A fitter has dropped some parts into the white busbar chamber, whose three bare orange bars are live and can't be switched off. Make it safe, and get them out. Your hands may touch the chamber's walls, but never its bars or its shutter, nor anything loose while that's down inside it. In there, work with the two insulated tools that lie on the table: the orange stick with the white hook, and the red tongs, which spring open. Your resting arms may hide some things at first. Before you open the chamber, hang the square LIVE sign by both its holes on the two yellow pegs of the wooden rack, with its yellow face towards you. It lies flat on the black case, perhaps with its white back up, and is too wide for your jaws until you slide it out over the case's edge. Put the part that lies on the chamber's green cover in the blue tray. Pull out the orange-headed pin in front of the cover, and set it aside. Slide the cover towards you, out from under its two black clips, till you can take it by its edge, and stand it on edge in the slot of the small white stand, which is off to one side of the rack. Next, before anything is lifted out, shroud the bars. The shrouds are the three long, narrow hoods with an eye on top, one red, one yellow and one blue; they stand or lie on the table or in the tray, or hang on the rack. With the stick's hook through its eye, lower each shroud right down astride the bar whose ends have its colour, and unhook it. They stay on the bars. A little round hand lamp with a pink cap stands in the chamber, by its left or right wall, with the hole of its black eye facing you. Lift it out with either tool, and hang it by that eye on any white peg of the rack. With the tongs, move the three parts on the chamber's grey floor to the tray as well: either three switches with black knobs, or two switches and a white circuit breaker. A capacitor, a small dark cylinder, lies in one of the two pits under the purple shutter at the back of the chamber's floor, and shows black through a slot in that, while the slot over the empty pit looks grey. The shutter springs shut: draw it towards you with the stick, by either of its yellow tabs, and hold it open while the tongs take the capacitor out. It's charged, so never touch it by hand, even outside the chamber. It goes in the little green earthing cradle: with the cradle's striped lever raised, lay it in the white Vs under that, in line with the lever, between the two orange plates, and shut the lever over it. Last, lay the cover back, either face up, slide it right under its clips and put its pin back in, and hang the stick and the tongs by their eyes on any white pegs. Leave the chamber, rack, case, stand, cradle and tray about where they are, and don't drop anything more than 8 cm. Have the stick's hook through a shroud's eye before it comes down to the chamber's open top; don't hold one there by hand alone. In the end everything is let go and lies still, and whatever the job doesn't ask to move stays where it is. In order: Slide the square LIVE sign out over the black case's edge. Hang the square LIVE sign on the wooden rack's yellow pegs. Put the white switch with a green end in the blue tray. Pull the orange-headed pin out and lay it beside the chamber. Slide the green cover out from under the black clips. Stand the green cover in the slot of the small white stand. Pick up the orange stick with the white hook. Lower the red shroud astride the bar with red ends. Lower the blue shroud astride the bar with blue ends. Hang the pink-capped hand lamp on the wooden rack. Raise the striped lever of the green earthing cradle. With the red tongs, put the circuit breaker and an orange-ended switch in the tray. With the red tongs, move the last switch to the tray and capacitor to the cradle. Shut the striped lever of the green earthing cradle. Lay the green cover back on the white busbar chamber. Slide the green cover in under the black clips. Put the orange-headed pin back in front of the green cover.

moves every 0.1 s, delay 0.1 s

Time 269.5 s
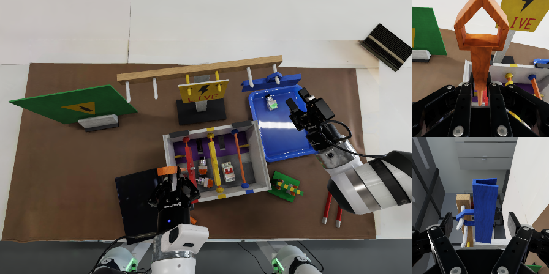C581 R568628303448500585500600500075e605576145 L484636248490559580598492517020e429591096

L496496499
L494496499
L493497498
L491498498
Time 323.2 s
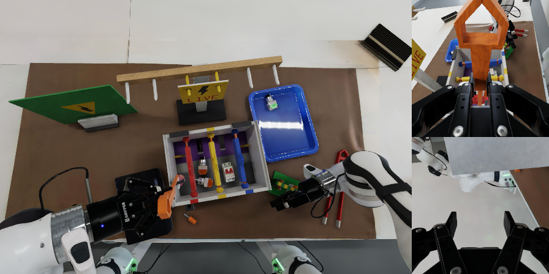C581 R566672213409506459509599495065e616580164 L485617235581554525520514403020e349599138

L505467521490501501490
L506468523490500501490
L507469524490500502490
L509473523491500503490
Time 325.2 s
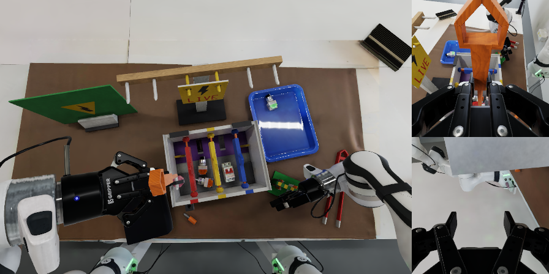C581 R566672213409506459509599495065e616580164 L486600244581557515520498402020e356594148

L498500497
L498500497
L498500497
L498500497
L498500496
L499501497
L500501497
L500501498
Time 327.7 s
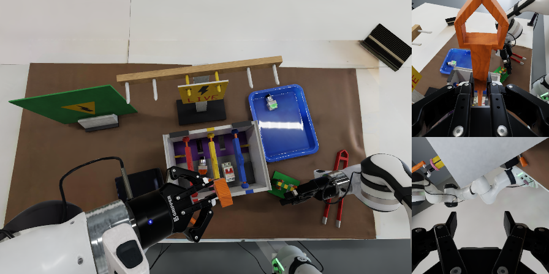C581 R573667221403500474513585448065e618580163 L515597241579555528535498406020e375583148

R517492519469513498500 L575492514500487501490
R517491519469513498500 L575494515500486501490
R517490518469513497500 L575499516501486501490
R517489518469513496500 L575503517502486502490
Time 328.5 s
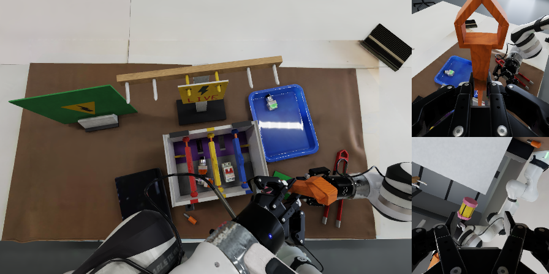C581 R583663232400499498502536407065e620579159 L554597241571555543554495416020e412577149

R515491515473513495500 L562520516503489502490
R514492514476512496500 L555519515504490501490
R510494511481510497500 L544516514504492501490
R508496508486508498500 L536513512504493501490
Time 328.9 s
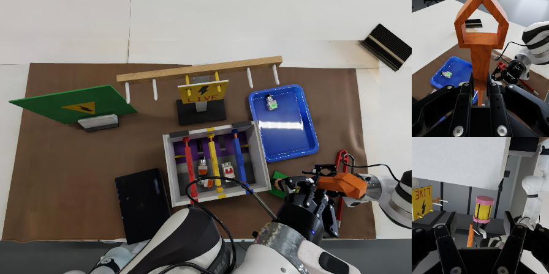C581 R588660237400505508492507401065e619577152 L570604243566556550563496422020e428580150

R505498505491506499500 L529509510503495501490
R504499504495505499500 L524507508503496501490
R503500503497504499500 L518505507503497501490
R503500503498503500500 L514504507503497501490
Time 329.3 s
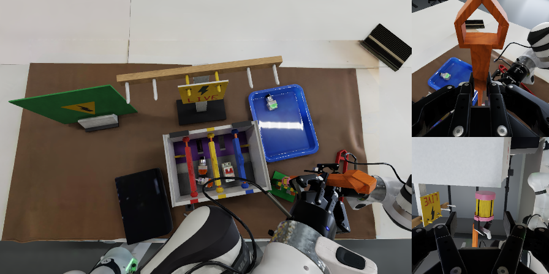C581 R589659238401507510490501401065e618577150 L575606244565556552565495424020e434582151

R502500502499503500500 L511504506503498502490
R502500502499503500500 L510504506503498502490
R502500502 L510504506503498502490
L510504506503498502490
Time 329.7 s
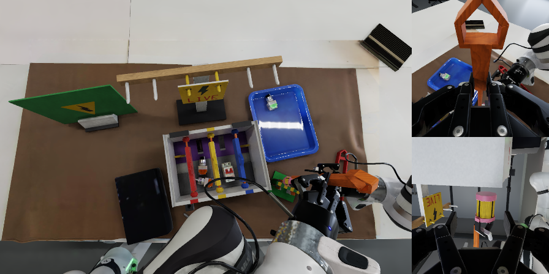C581 R589659238401507512488500401065e618577150 L576606244565555552565496424020e436583151

L510504506503498502490
L508504504
L504502502
hold
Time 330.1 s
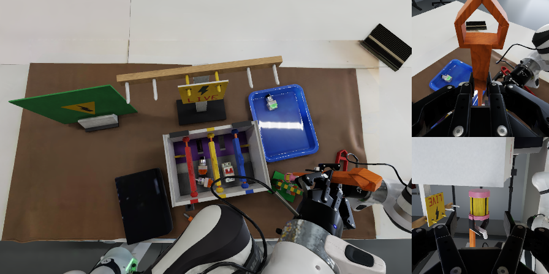C581 R589659238401507513487500401065e618576149 L579607245563555555566499425020e438584151

L498499500
L496498500
L496499499
L497500498
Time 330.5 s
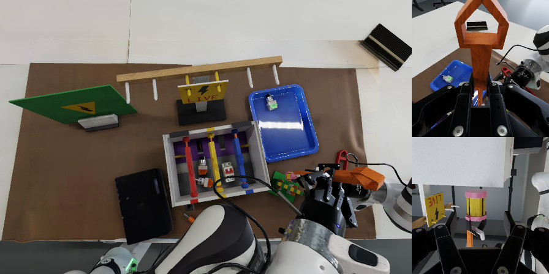C581 R589659238401507513487500401065e618576149 L579606246563555555567499425020e439584151

L497501498
L498501497
L498501497
L498501497
L498501498
L498501498
L498501498
L498501498
L498501498
L499501498
hold
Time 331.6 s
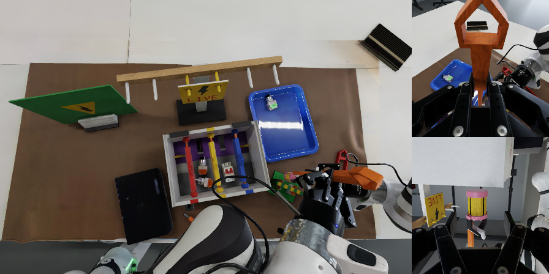C581 R589659238401507513487500401065e618576149 L578607245563555555567499425020e438584151

hold
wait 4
R494501501
R488501502
R481502503500499500500
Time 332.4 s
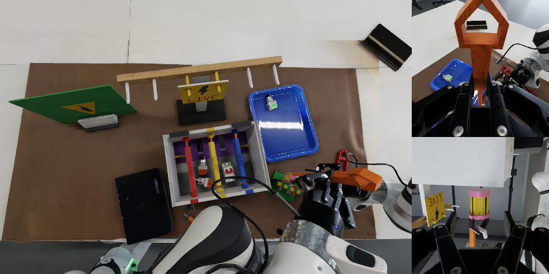C581 R589659238401507513487500401065e617576149 L578607245563555555566499425020e438584151

R476503504
R474503504500498499500
R474503503
R477502502500498499500
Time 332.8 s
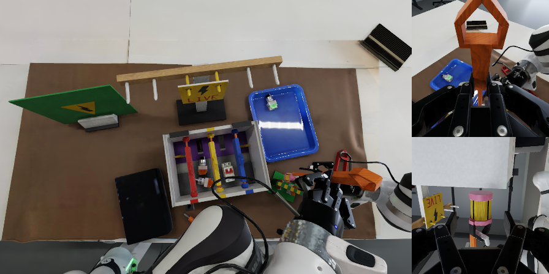C581 R584659240401506512488500401065e617576149 L578607245563555555566499425020e438584151

R480502502
R484501501
R487501501
R490501500
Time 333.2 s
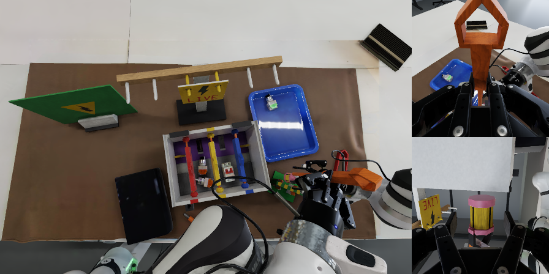C581 R579660240401507511489500401065e616576150 L578607245563555555566499425020e438584151

R493500500
R494500500500499499460
R495500500500499499460
R495500500500499499460
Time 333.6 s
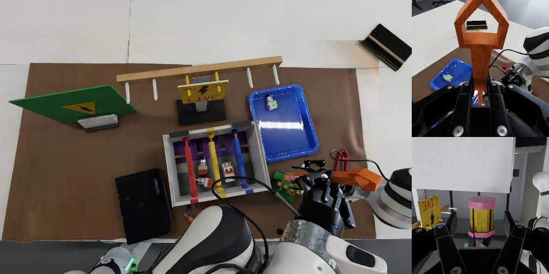C581 R578660241401507511489500401057e616576150 L578607245563555555566499425020e438584151

R495500500500499499460
R495500500500499499465
R496500500500499499470
R497499499500499499470
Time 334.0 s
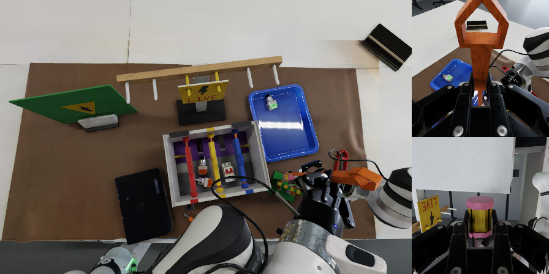C581 R577660241401507510490500401030e616576150 L578607245563555555567499425020e438584151

R499499499500500499470
R500499500 L501499500
L501499500
L501499500
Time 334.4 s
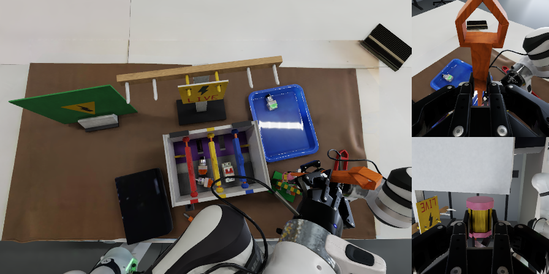C581 R576660241401507510490500401030e616576150 L578607245563555555567499425020e438584151

L501499500
hold
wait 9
R501499498498500498490
R501498497496500496490
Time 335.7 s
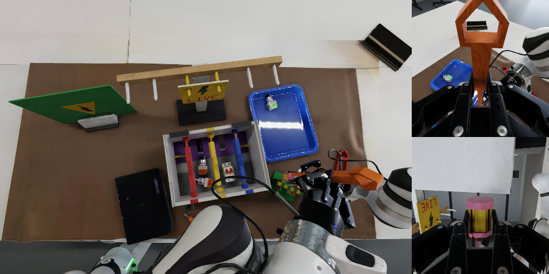C581 R577660241401508510490499401030e615576149 L578607245563555555566499425020e438584151

R502497496494500494490
R502497495493499492490
R501498493492499491490
R500498493492498490490
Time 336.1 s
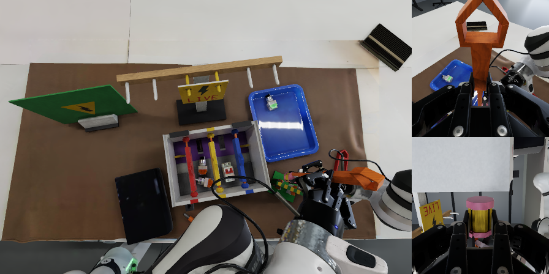C581 R578659240401513511488493401030e614576145 L578606245563555555566499425020e438584151

R500498492492498490490
R501499492491498489490
R502500491491498489490
R503500491490498489490
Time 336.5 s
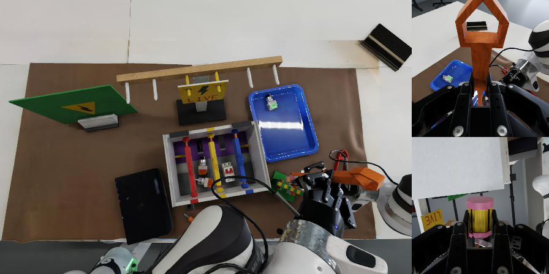C581 R578658239403521509488486402030e613575140 L578606245563555555566499425020e438584151

R504499491489498489490
R505499492489498488490
R506499493489497488490
R507498494489497488490
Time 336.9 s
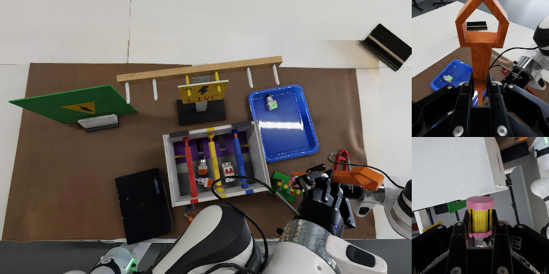C581 R579658236405531505486474404030e611575135 L578607245563555555566499425020e438584151

R508497495491497490490
R508497495493498491490
R509496495495498493490
R510495494496498494490
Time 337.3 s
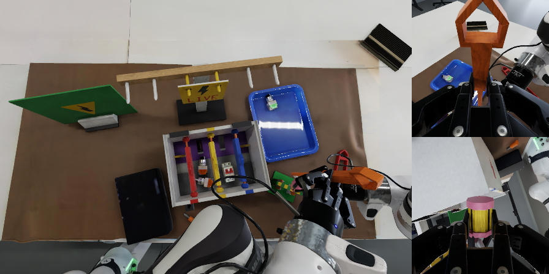C581 R580656234408538502485467407030e611576132 L578607245563555555566499425020e438584151

R512493492496498494490
R513491489497498495490
R517487483499498497490
R521484477501498500490
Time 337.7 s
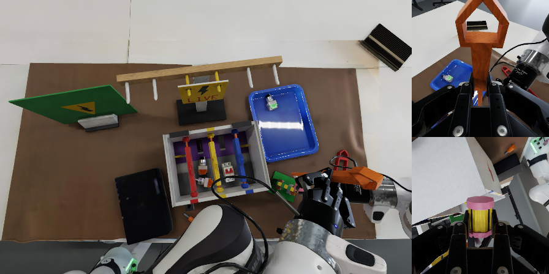C581 R583655232409542501483466408030e610576129 L578607245563555555566499425020e438584151

R522484475502498501490
R522486475502498501490
R515492481
R508497487502498500490
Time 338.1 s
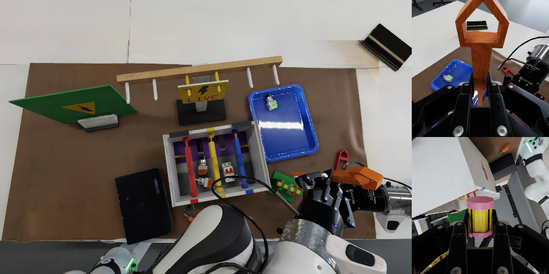C581 R588651227409541502483466407030e609576126 L578607245563555555566499425020e438584151

R504500491501497499490
R502502493501497499490
R503501494501497499490
R503501494501497499490
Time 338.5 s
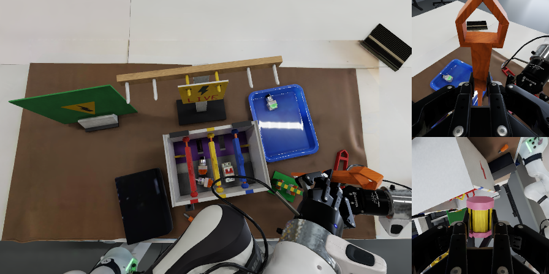C581 R589650226409540502483467407030e609577124 L578607245563555555566499425020e438584151

R503501495501497499490
R503500497
hold
hold
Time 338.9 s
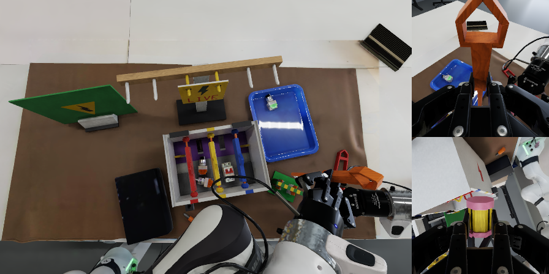C581 R589651224409541500485467407030e608577124 L578607245563555555566499425020e438584151

hold
R500499502
hold
hold
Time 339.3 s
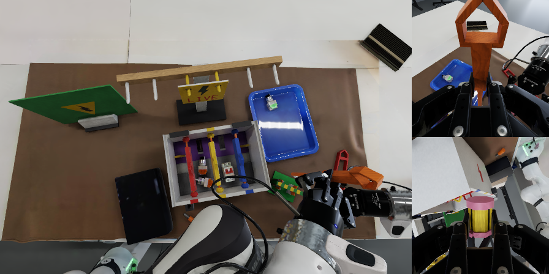C581 R589650224409541500485468406030e608577124 L578607245563555555566499425020e438584151

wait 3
L486500499
L471500499500501499490
L448501498500502499490
L427501496500504499490
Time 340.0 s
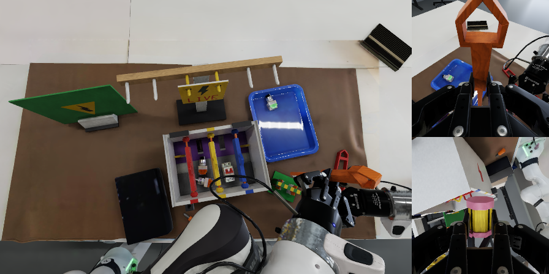C581 R589650225409541500486468406030e608577124 L575606247563555555567498425020e434582151

R491497512502503501490 L413503493501505499490
R482492523504506502490 L406504489501505499490
R465485543507511503490 L405507484500506499490
R452479558510515504490 L408508481500506499490
